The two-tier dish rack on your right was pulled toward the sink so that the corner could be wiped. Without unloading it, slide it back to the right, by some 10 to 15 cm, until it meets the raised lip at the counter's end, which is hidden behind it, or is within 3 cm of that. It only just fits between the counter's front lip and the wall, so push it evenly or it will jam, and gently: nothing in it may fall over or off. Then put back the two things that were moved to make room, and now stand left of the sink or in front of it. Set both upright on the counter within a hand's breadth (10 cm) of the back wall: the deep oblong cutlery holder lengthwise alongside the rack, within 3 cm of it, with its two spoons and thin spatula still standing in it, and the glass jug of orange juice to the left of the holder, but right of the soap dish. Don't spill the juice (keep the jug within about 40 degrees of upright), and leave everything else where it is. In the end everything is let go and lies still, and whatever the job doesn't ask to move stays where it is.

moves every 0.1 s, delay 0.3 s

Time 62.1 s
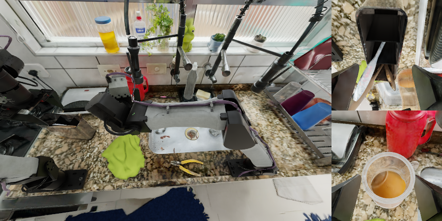C553 R457598338475525593597504525086 L387603319497600499507501600087

R499511508498498495500
R496510508499498496500
R494508508499498496500
R494508509499498496500
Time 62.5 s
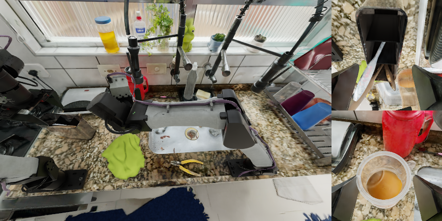C553 R458599339476527593597501525086 L387603319497600499507501600087

R494509510499498496500
R494515506499498495500
R495518503499498494500
R495519502499498494500
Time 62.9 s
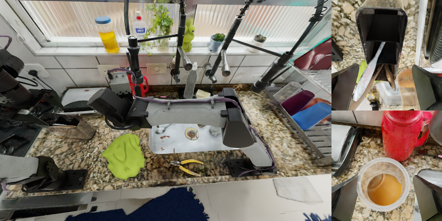C553 R458597342476526593597502524086 L387603319497600499507501600087

R495520502499498494500
R495520502499498494500
R495520502499498494500
R496519501499498494500
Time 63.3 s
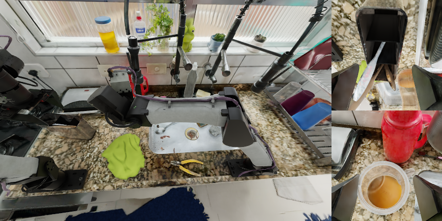C553 R458596342476526593597503524087 L387603319497600499507501600087

R497514499499498496500
R497506498
R498499499
R498497499
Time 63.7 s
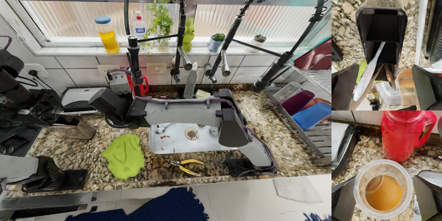C553 R457600343476528593597498525087 L387603319497600499507501600087

R499498499
R499498499
hold
hold
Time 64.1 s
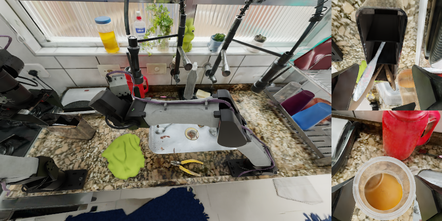C553 R457602343476529593596497526087 L387603319497600499507501600087

R499498500
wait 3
R500499500500500501460
R500499500500500501460
R501499500500500500460
R501499500500500500460
R501499500500500500460
R501492497
